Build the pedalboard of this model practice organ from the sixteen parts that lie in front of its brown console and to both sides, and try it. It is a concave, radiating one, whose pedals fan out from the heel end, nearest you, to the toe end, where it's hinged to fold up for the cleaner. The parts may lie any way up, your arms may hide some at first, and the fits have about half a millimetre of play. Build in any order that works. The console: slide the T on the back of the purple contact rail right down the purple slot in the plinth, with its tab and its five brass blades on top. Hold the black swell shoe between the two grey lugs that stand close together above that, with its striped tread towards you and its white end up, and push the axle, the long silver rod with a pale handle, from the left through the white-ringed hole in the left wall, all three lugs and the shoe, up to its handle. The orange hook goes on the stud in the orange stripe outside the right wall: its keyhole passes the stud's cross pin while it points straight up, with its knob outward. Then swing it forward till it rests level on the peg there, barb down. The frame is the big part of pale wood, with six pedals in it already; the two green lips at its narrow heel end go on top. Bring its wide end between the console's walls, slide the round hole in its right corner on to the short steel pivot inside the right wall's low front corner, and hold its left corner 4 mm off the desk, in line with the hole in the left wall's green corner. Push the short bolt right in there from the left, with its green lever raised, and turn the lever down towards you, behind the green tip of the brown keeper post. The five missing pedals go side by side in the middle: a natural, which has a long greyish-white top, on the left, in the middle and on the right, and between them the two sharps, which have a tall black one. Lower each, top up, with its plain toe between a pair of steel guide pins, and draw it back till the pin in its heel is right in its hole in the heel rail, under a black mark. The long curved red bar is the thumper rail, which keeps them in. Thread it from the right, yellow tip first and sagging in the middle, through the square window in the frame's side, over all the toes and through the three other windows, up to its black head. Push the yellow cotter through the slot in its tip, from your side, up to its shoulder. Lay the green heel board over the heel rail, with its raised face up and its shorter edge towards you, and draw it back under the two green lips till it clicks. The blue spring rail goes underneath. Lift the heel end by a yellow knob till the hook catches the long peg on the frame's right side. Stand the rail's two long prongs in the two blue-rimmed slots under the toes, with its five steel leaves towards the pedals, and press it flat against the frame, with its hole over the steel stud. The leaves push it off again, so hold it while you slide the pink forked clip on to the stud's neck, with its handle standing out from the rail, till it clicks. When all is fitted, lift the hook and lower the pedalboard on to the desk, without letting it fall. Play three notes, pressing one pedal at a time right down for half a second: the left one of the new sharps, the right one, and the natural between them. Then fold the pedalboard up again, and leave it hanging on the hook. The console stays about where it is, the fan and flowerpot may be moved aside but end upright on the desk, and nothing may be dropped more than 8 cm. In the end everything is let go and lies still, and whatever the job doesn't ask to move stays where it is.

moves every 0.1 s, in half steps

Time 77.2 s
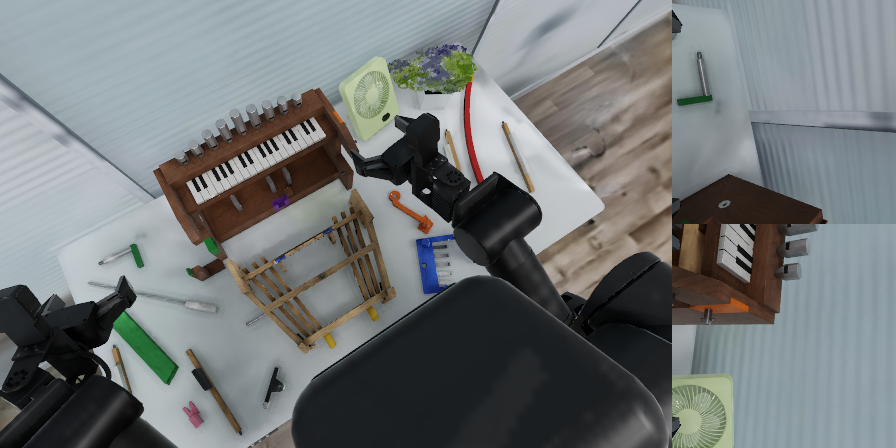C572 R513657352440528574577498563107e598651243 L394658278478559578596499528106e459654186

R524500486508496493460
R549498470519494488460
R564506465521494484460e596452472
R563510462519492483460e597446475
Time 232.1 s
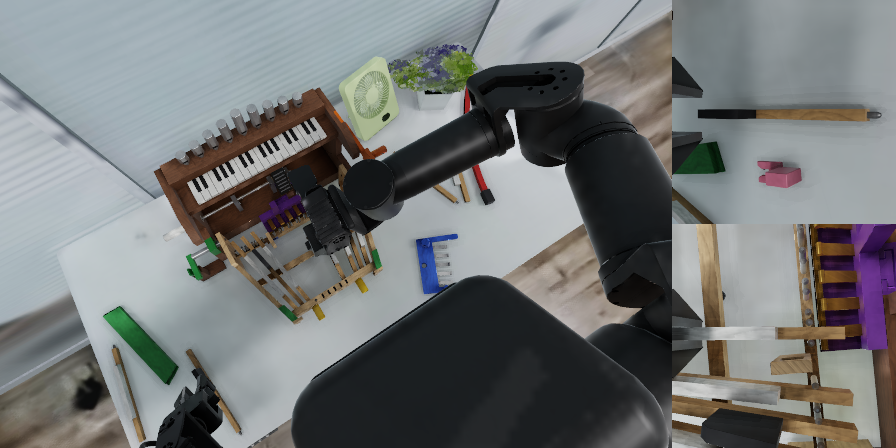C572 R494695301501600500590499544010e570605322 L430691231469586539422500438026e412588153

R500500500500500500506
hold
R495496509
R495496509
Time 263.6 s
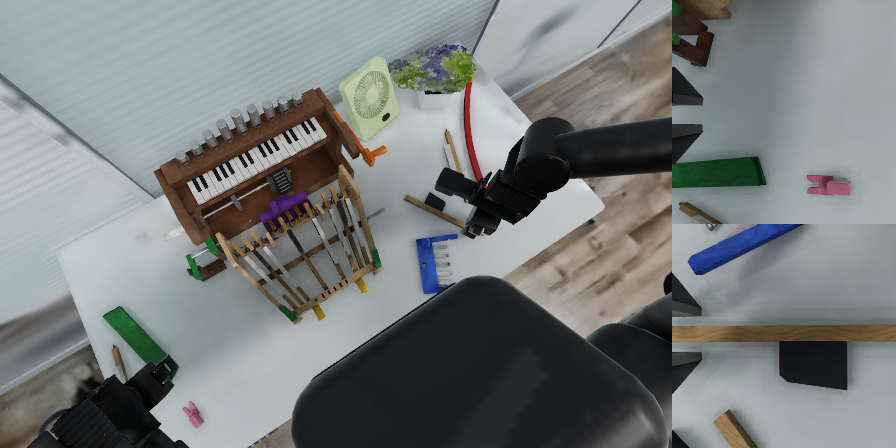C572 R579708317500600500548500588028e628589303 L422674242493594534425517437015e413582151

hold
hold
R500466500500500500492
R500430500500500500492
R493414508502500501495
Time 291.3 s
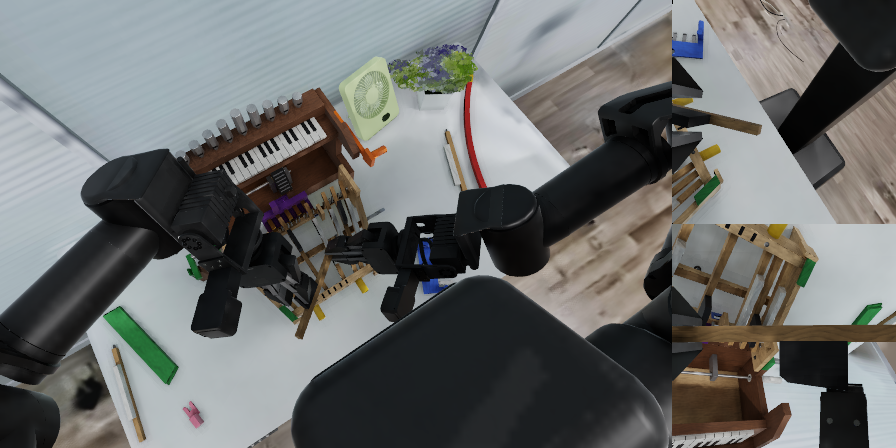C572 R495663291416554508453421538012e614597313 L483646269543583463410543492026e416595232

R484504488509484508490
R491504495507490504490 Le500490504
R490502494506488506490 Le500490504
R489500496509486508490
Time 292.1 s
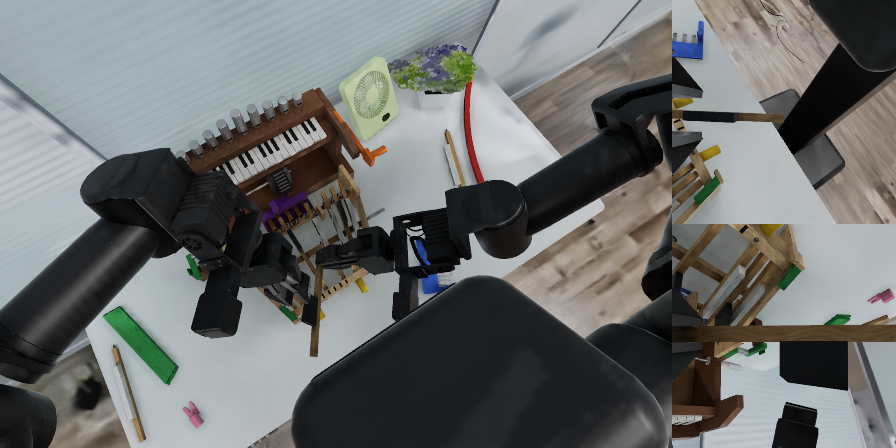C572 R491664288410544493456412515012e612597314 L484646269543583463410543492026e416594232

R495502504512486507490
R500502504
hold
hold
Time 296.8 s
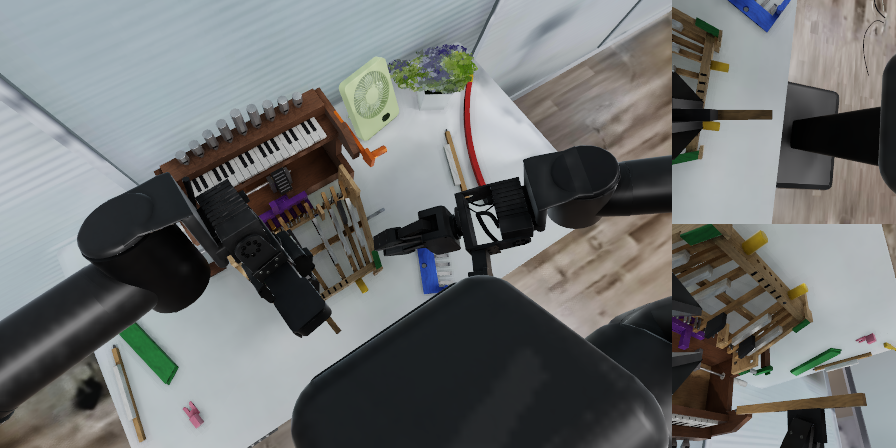C572 R520658294417555489445417507028e639585290 L488645269533591474426508434009e410586224

R554516547506498481500 L500488516495468513492
R553518549506498478500 L499492518496466516492
R552518546506498478500 L501492519497468514492
R551520548507498479500 L501494519497468514492
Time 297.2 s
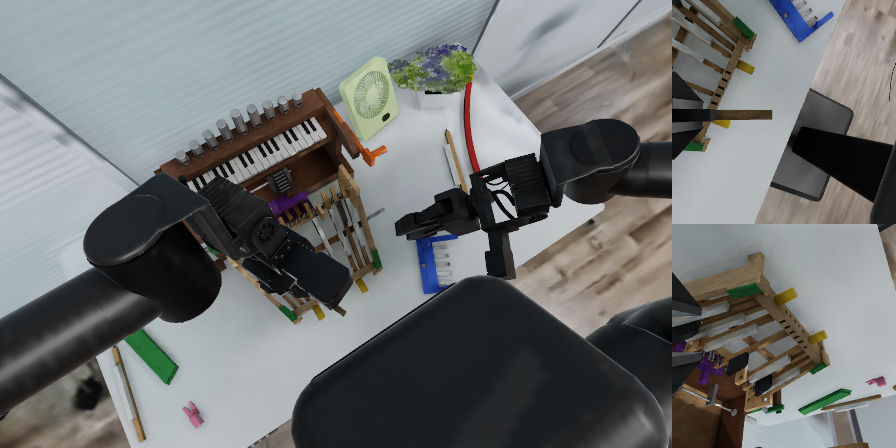C572 R531662302427568490432427502028e641584287 L487644273529593479445498416009e410583226

R552522546506498478500 L500496521497466514492
R550522545506498478500e496488507 L500498521498468512492
R549522547506498478500e494488510 L499500522498468512492e512502523
R552528539504496477500 L501504523498466512492e516506525
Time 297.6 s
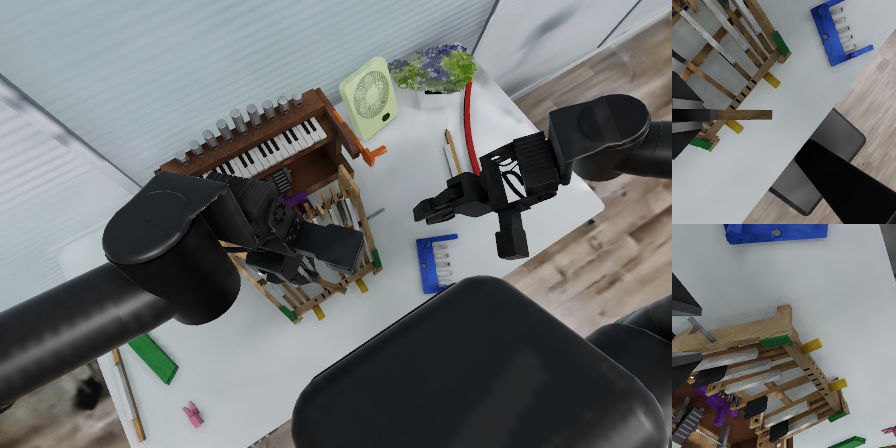C572 R541667311440579491420440498028e640582288 L486644278524596484470492405009e413582230

R551528540504496477500 L503506523497466510492
R549526544504498477500 L502508522497466510492
R549526544504498477500 L501510523499466511492
R547526543506496478500 L502512524497466510492
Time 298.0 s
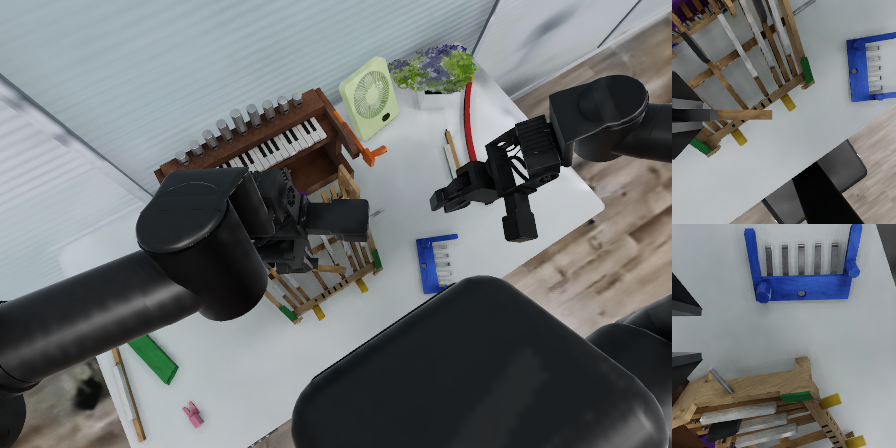C572 R552673319455589492411455494028e639583291 L486646283520597488497489401009e417583236

R547526543506496478500 L502512524497466510492
R545528542506496478500 L501514526500464509492
R545530542506496478500 L504516525500464509492
R545530542504496477500 L505518524499466506492
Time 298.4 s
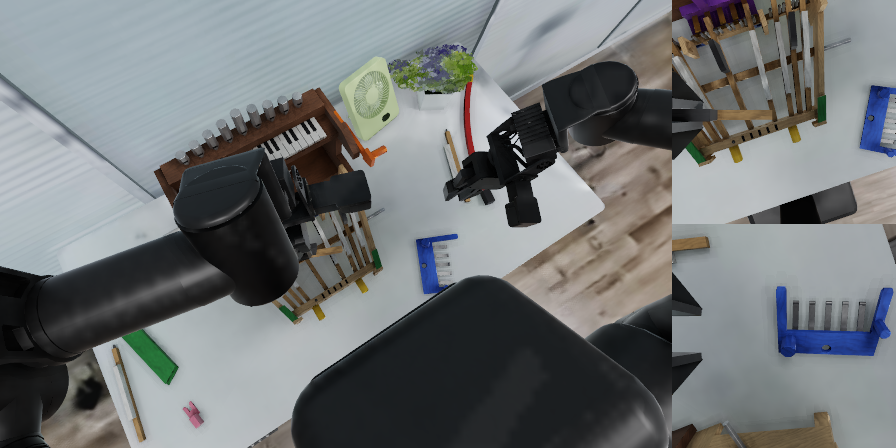C572 R562679327471596495405471489028e636584295 L485649289515599493525490404009e422586242

R546532540504496477500 L505518524499466506492
R544534539503496479500 L503520523499464506492
R545536537503498479500 L496510535502462508492
R545540537505498480500 L493510540504456509492e533452530
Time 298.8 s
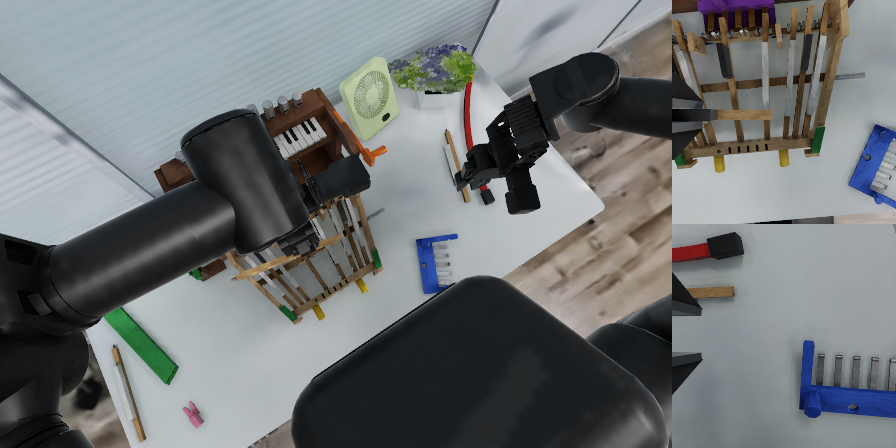C572 R571686336487599498402486486028e631586300 L485653293513599496547490412009e428583248

R543542534503496479500 L494514538504454509492e533472528
R537550528502496480500 L494518538504454509492e530488524
R530556524503498483500 L493520537502454508492
R519534511500500491500 L493522533503456506492
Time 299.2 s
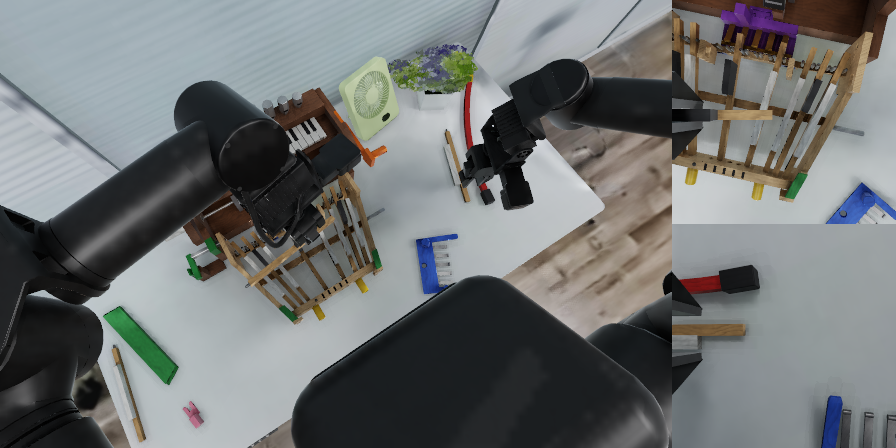C572 R577695342499600500401499484028e627588305 L485657298509600501569495428009e432580252

R507510499 L492524530503460506492
R504502500 L491524525503462506492e510466506
L491522525503462506492e507474504
R503502499 L484520523505464507492
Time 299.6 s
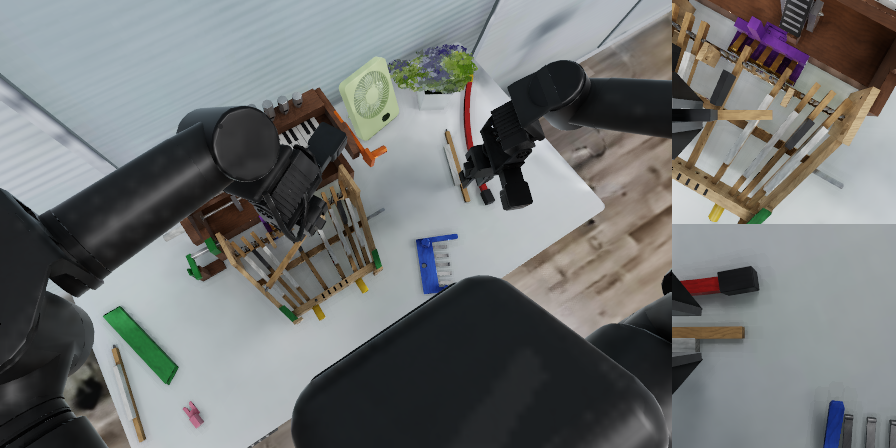C572 R578696342499600500401499484028e626589305 L484662304504600506589499454009e434577253

L492524523506462506492
L494524519504462505492
L495526513505464503492
L495526513506464501492e485538489
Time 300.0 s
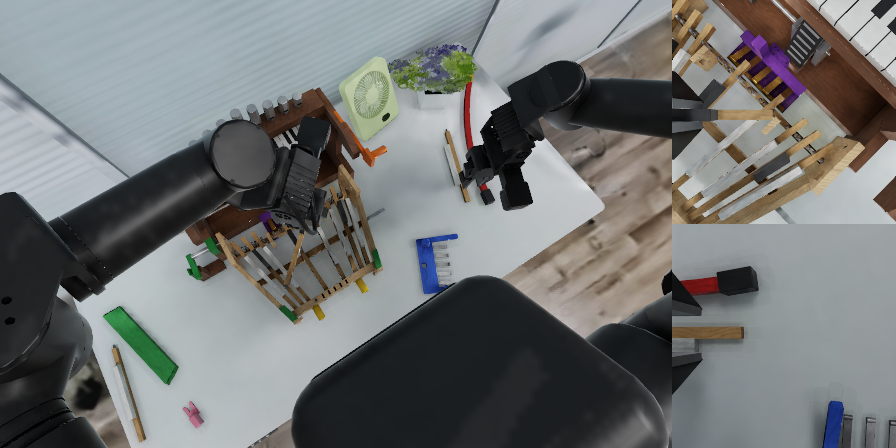C572 R578696342499600500401499484028e626589305 L483666309498599512598505480009e433579252

L497526510504464500492e484544488
L504526509505462499492
L505524507507462499492
L501522505507464499492
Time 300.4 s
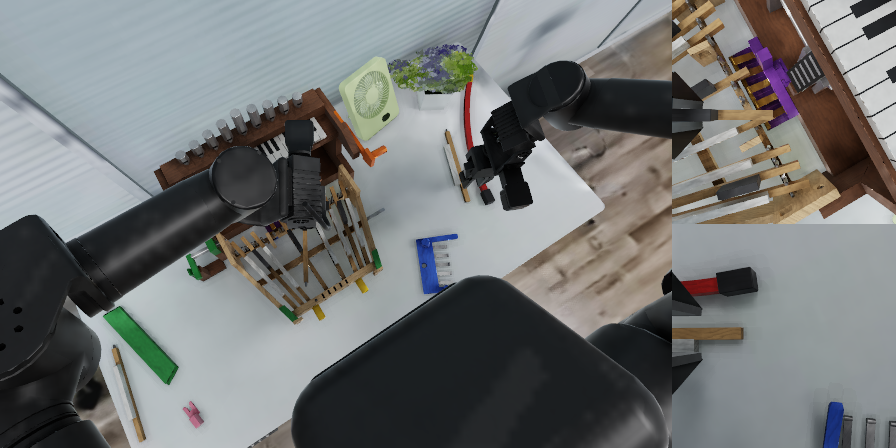C572 R578696342500600500401500484028e626589305 L482671312493598516599506508009e430587250

L500522504506464497492
L501520503506464497492e490544485
L502520501508464498492e493544484
L507524499509464496492
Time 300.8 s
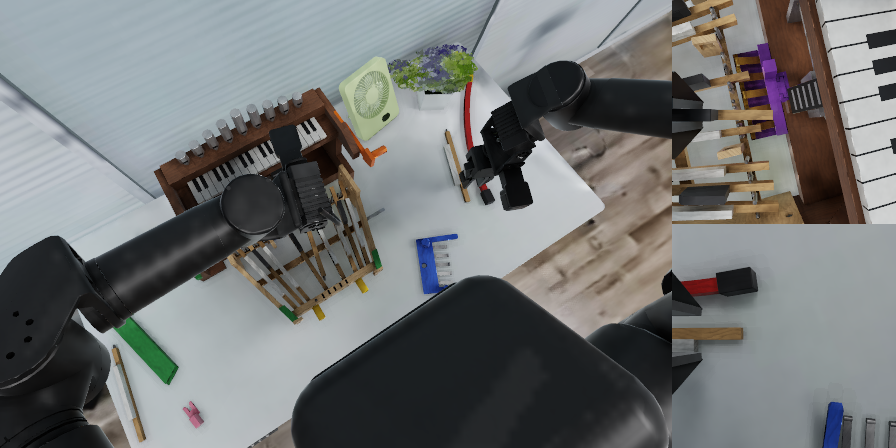C572 R578697342500600499401500484028e626589305 L482674314489597521593503536009e429594247

L504526498508464498492
L503528495504478498492
L505528496501494498492
L500522500
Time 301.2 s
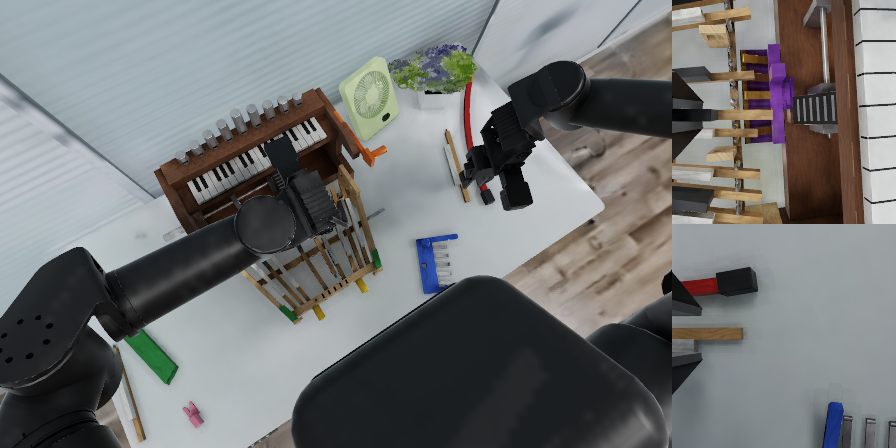C572 R578697342500600499401500484028e626589305 L482679313487597522588501547009e429599246

L498520499
L500516500
L500516500e504496505
L500514500500498500492e504494505
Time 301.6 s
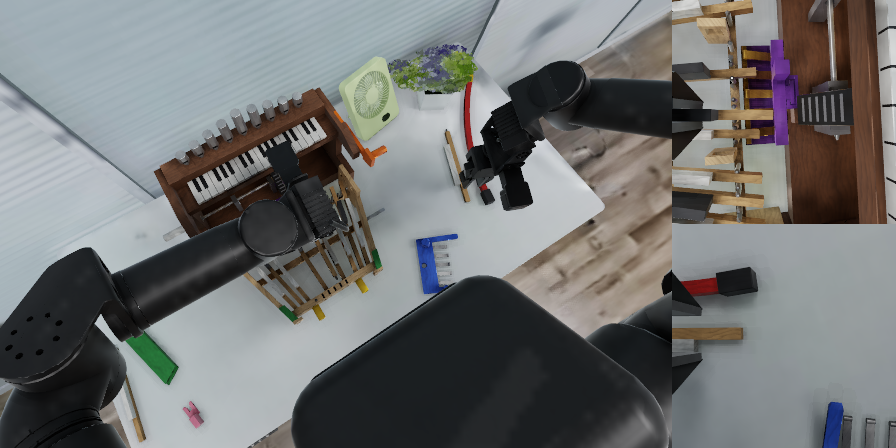C572 R578697342500600499401500484028e626589305 L482683313487597522588501547009e430600246

L497512501
L499508502
L499504502
hold
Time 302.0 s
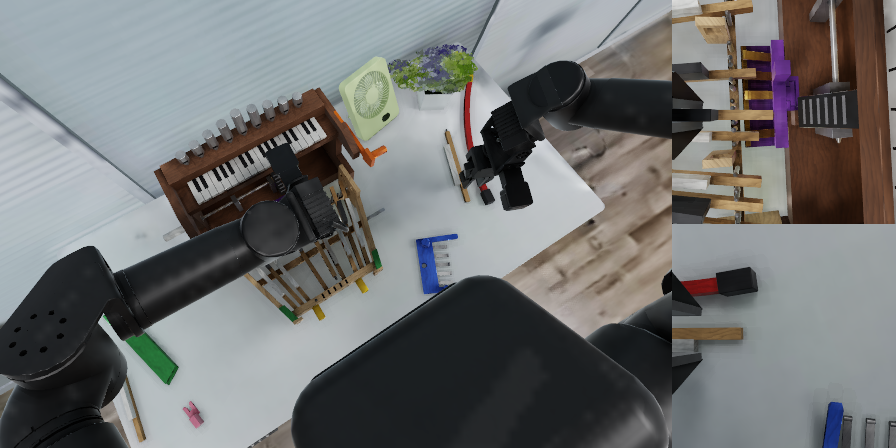C572 R578697342500600499401500484028e626589305 L482684313487597522588501548009e430600246

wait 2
L501510503501498498492
L501516503
L501520498
L501522498
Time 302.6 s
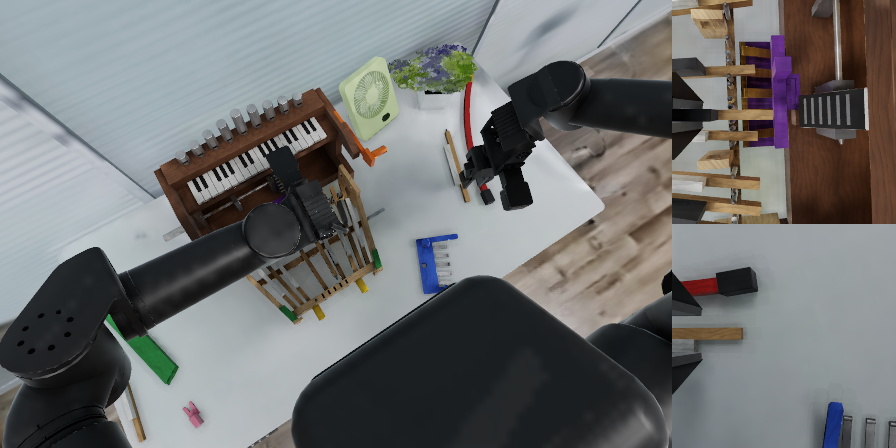C572 R578697342500600499401500484028e626589305 L482687313488597522587500549009e431602246

L500526500
L500528500
L501526498
L501514498
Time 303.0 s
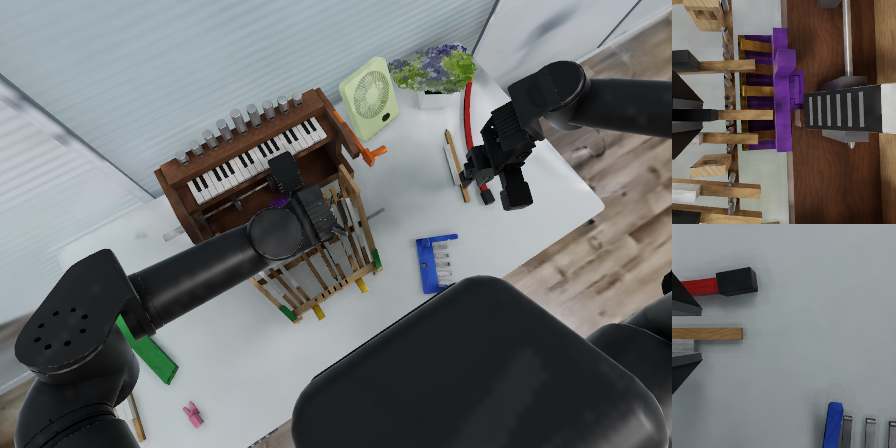C572 R578697342500600499401500484028e626589305 L482691313488597522587500549009e432604246

L503504495e499514493
L505500491e496516491
L508502486
L508502486
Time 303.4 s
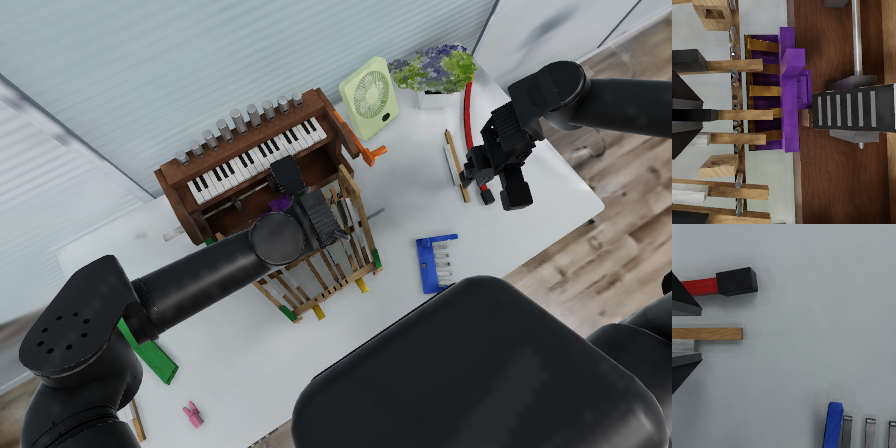C572 R578697342500600499401500484028e626589305 L483692312487597522587500549009e432606245

L507500488
L508500486
L507502488
L507502492
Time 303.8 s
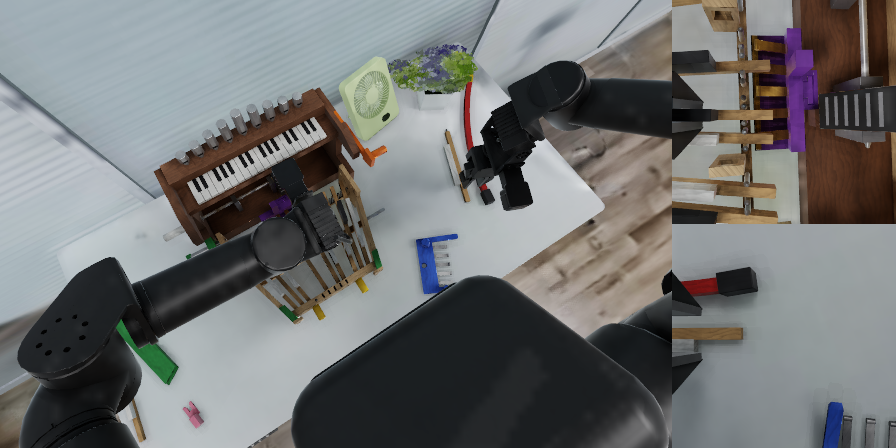C572 R578697342500600499401500484028e626589305 L484692311487597523587500549009e431606245

L502502497
hold
hold
L502502497
L502502497
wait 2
L501500498500500500514
L500500500500500500506
hold
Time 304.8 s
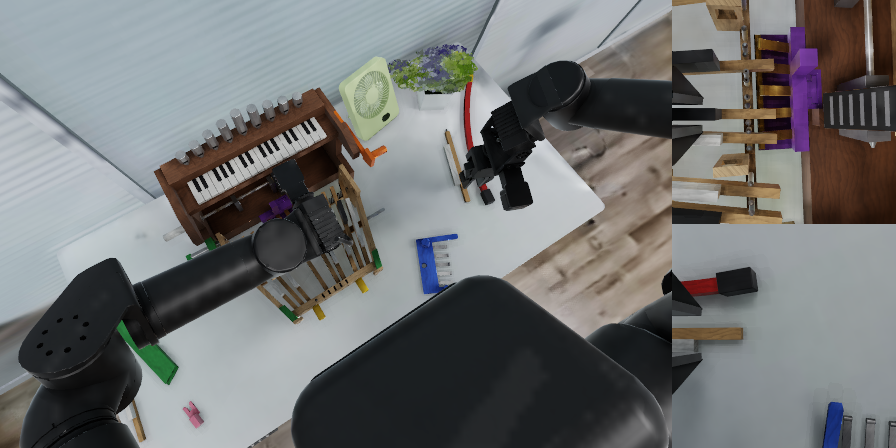C572 R578697342500600499401500484028e626589305 L485692310488597522587500549015e431606245

L498498503
L498498503
L498498503
L498498503
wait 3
R502516501 L501470498
R501530503 L502440497
R503530502 L502438501
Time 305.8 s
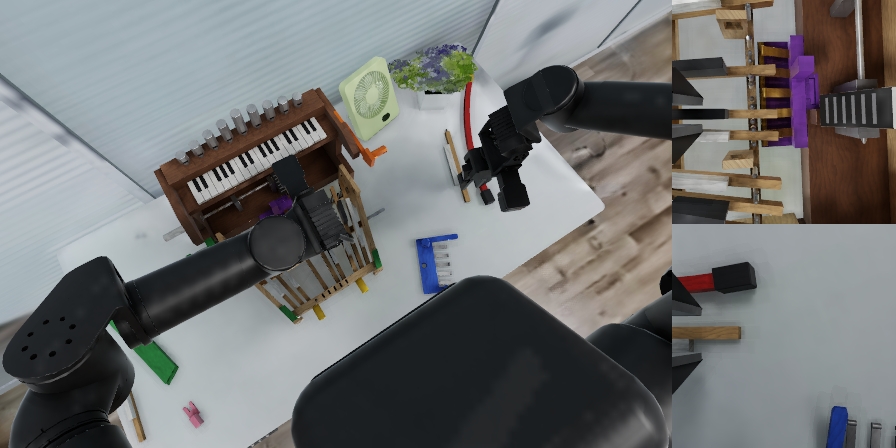C572 R578700342499600499401499483028e625590306 L485685309488597522587500548015e430604245

R502524501 L499448502
R501520503 L498454499
R502518501 L498458499
R502514501 L499466502
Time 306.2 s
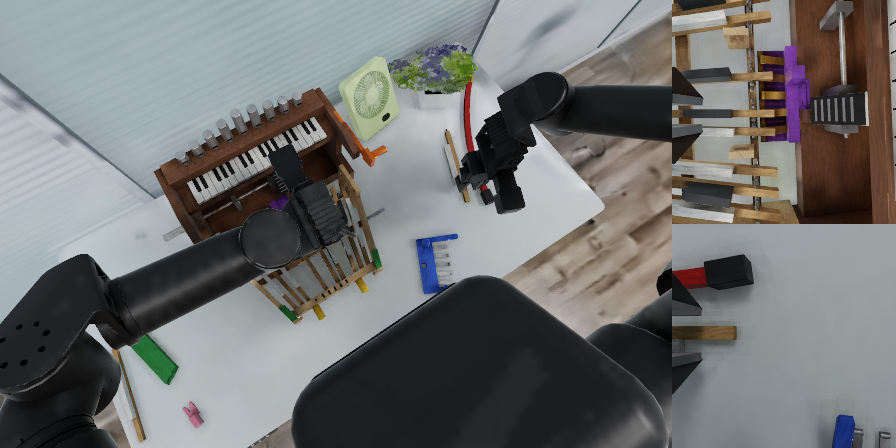C572 R578704342499600499401499484028e623591308 L485677309488597522587500548015e428600244

R502512501 L500474500e494468506
R502508501 L498480499e496466507
R502510501 L496488502
R502514501 L499496502
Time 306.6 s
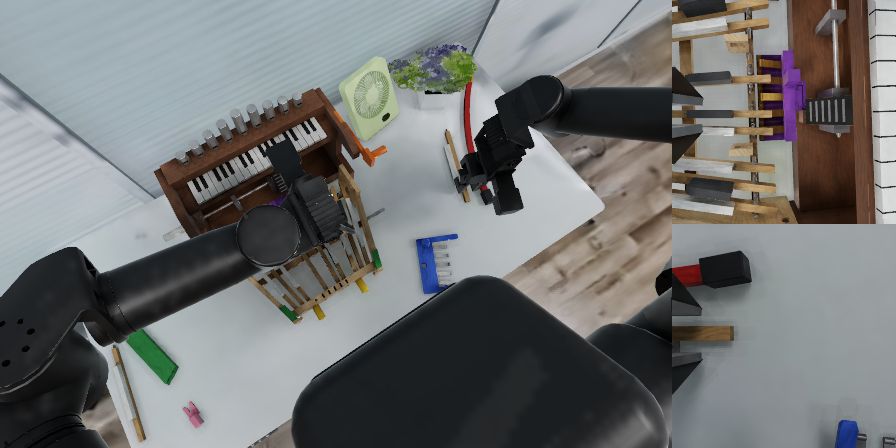C572 R578706343499600499401499484028e622592308 L485673309488597522587500549015e427595245

R502514501
R502514501 Le501480505
R500514500 Le501476507
R501510498 L497496501
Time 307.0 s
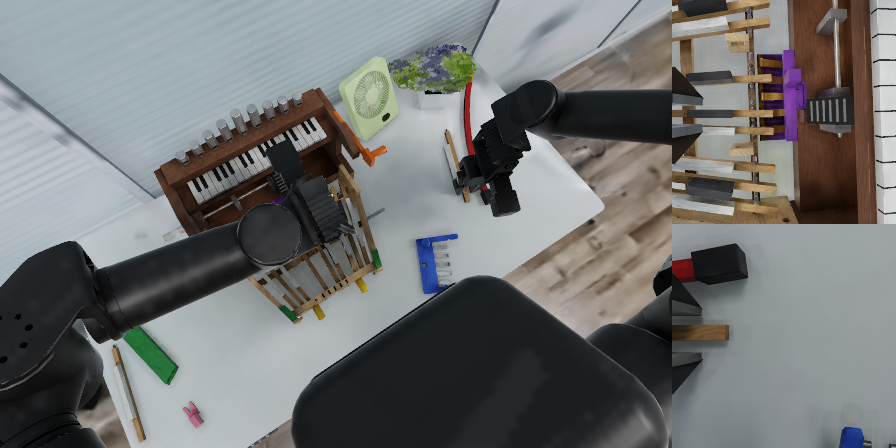C572 R578708342499600499401499484028e621593309 L485673309488597522587500549015e427593246

R503504499
hold
hold
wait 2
R501500503503500499471
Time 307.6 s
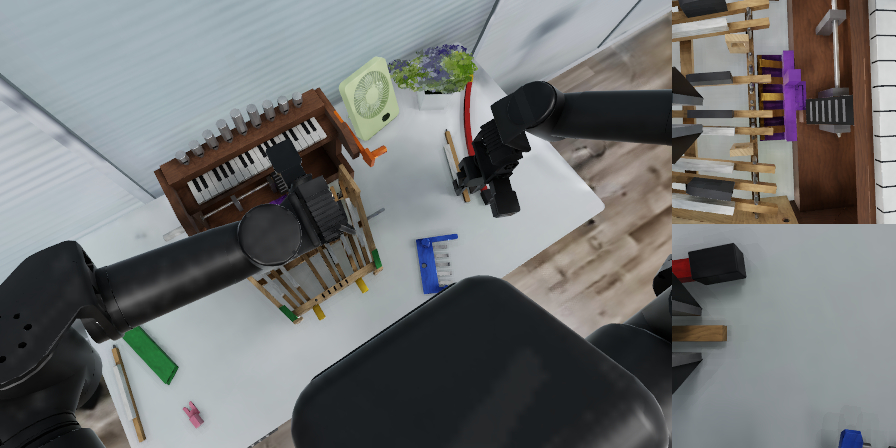C572 R578709343500600500401500484022e621593309 L485673309488597522587500549015e427593246

R499500502501500498471
R499498497500500500483
R499500497500500500489
R499500497500500500489
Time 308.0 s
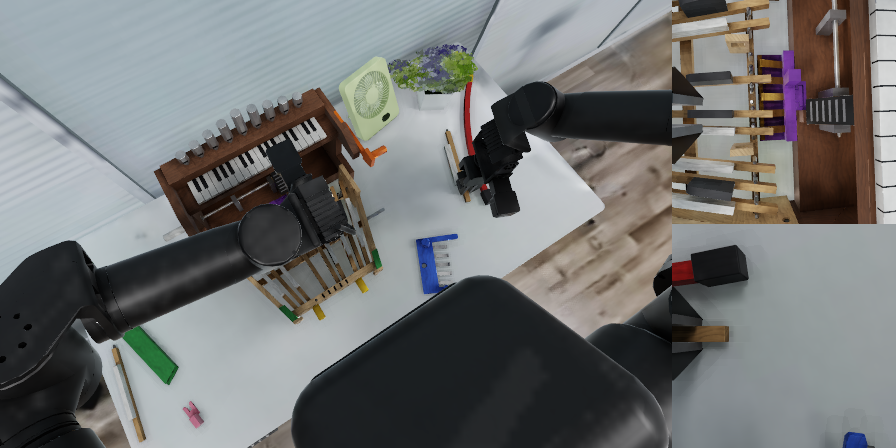C572 R579709343500600500401500484012e621593309 L485673309488597522587500549015e427592246

R498500499500500500489
hold
R499474497 L482480487505512507512
R499450497 L463460476510524515512
R482436495498496503490 L457456475511526518509
